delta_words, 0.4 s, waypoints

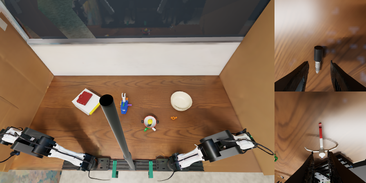R 454 933 185, -35 93 12, 55 31 -78, 24. L -673 946 203, 0 100 0, -57 0 82, 33. Camera 1017, -1 83 55, 100 1 0

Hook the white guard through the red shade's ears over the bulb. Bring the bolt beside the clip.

R left 19 down 52 away 6 tipaway 0 L right 11 down 57 away 1 cw 3 open 1
